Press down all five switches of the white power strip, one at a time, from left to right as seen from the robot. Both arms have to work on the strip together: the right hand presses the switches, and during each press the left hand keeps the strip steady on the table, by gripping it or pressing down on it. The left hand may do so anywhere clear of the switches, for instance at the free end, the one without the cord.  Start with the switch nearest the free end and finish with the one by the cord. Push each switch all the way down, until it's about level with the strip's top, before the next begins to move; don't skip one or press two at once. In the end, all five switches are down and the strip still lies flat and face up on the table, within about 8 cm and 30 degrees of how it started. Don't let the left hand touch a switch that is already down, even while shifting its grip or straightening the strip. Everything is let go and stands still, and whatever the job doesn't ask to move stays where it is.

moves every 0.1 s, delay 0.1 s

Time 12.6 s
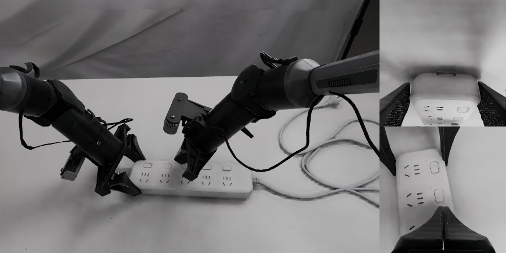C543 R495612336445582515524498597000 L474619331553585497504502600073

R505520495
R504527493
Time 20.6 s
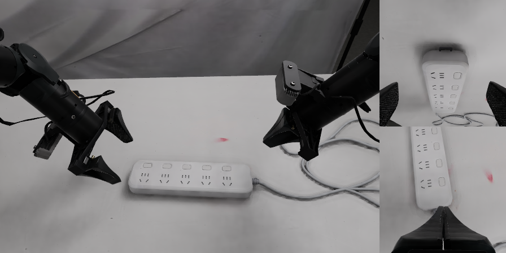C543 R534594332444582512522500597000 L467603331552585497505501600099

R499496505 L501492501
R499496504 L501492501
R499497504 L501492501
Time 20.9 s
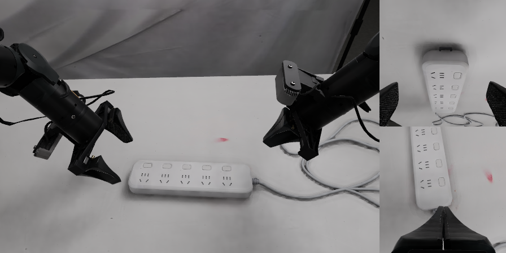C543 R534594332444582513523500597000 L467603331552585497505501600099

R499497503 L501494501
R499498503 L501497501
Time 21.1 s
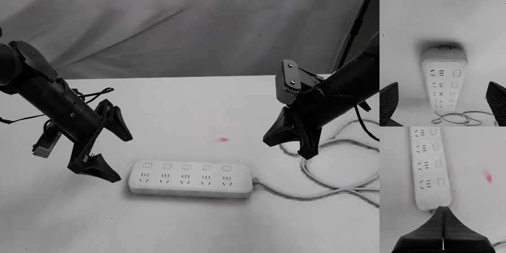C543 R534594332444582513523500597000 L467602331553585497504501600099

R499498503
R499498503
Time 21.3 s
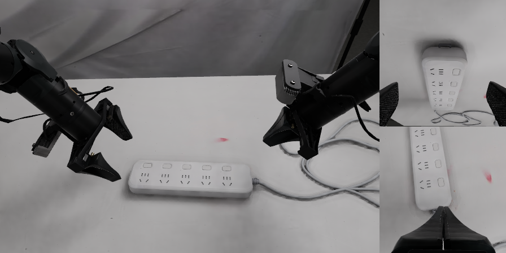C543 R534594332444582513523500597000 L468602331553585497504501600099

R499498503
R499498503
R499498503
R500499502
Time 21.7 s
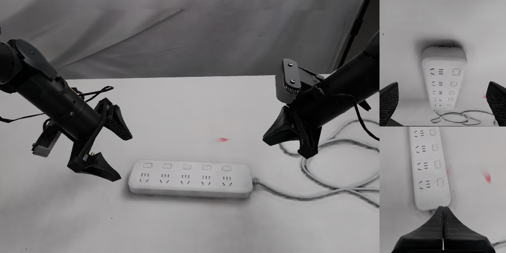C543 R534593332444582513523500597000 L468602331553585497504501600099

hold
hold
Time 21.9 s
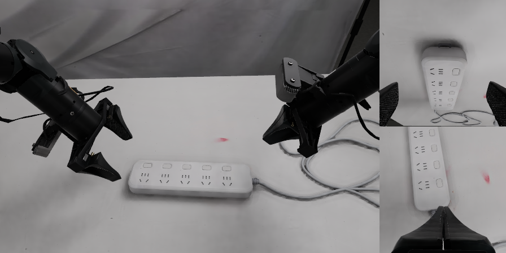C543 R534593333444582514523500597000 L468602331553585497504501600099

hold
hold
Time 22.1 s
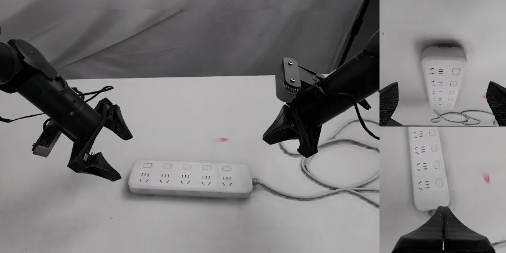C543 R534593333444582514523500597000 L468602331553585497504501600099

hold
hold
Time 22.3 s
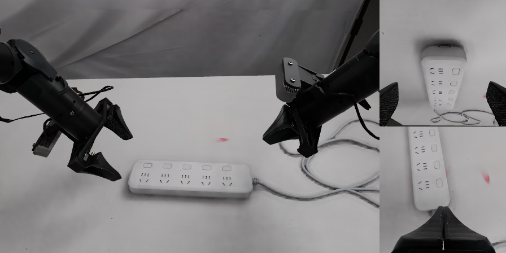C543 R534593333444582514523500597000 L468602331553585497504501600099

hold
hold
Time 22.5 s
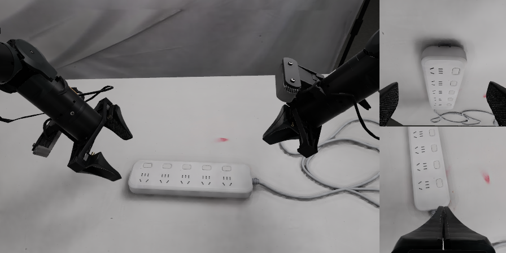C543 R534593333444582514523500597000 L468602331553585497504501600099

hold
hold
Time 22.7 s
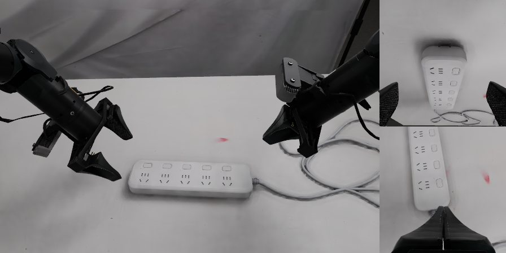C543 R534593333444582514523500597000 L468602331553585497504501600099

hold
hold
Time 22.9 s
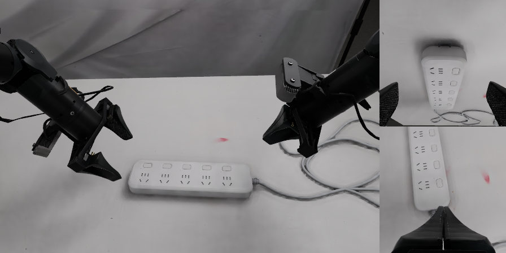C543 R534593333444582514523500597000 L468602331553585497504501600099

done
